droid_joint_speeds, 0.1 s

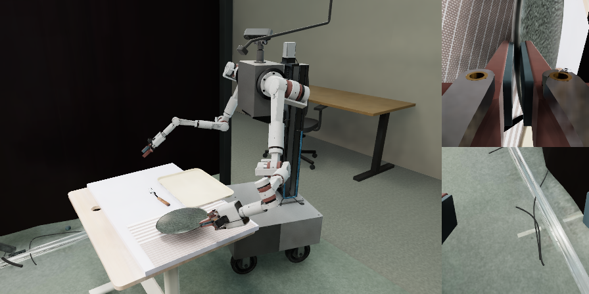R joints 111 -78 -87 -77 15 51 -7, 716 -402 -39, 75 -1 -66, 0 -100 0, 78. L joints -108 -56 45 -63 -69 104 -4, 553 699 77, 56 -64 -53, 37 -38 85, 4. Torso joints 454. Base. Head 45 49. Camera 793 1737 773, -27 -90 -34, -96 28 0

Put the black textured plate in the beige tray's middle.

[0.00, 0.00, 0.00, 0.00, 0.00, 0.00, 0.00, 0.00, -0.03, 0.02, -0.02, -0.12, -0.02, 0.07, -0.07, 1.00, 0.000, 0.000, 0.000, 0.00, 0.00, 0.00]
